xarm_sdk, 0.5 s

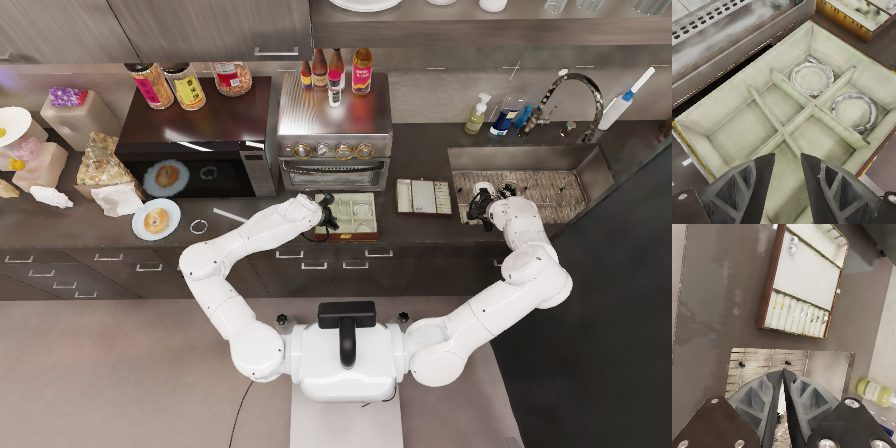R 519 -464 133, 58 12 -81, 79 17 59, 0. L 511 39 95, 41 -36 -84, -69 -72 -3, 20. Camera -128 20 1253, 47 0 -88, -1 -100 -1
right.set_servo_cartesian([519.3, -464.1, 133.4, 143.8, -0.1, 101.9])
right.set_gripper_position(0)
left.set_servo_cartesian([510.5, 38.7, 94.9, -178.0, -33.0, -44.9])
left.set_gripper_position(227)

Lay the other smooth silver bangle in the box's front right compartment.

right.set_servo_cartesian([519.4, -463.9, 133.6, 143.9, 0.0, 101.9])
left.set_servo_cartesian([511.1, 206.8, 93.1, -181.5, -30.2, -5.6])
left.set_gripper_position(237)
